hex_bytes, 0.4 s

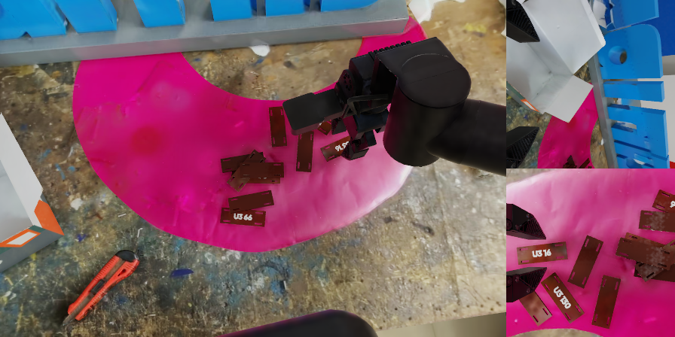R 134 815 294, -5 100 -1, -31 0 95, 38. L -480 554 47, 20 58 79, 97 -1 -24, 103. Camera 850, -3 96 29, 100 4 0

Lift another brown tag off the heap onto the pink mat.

8227F77277CF91BA3C9D5800800800800800800000
